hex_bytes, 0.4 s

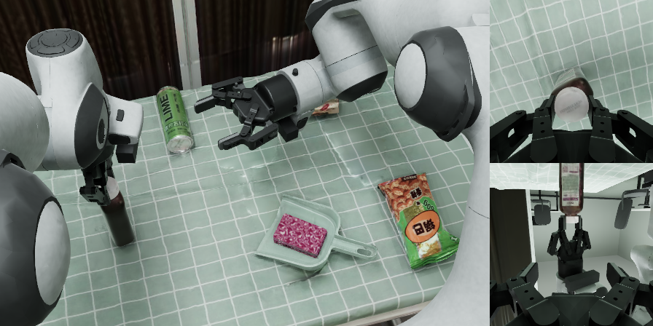R -60 811 665, -88 0 -48, 48 0 -88, 85. L -237 860 572, 0 100 0, -3 0 -100, 38. Camera 1019, 0 81 59, 100 0 0

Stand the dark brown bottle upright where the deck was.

7FD8077FD7FE801801000804806807800800800E7E
